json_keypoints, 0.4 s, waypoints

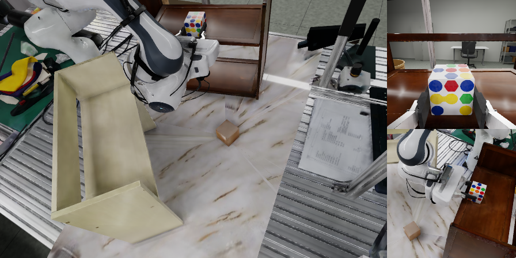R 470 137 299, -17 98 4, 99 17 0, 55. Camera 857 -445 771, -38 40 -84, 88 45 -18
{"arm": {"points": [490.7, 18.4, 294.6, 433.3, 130.2, 299.0, 507.5, 143.0, 298.9]}}

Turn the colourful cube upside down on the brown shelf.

{"arm": {"points": [490.7, 18.4, 294.6, 418.4, 127.7, 298.8, 522.3, 145.6, 298.9]}}
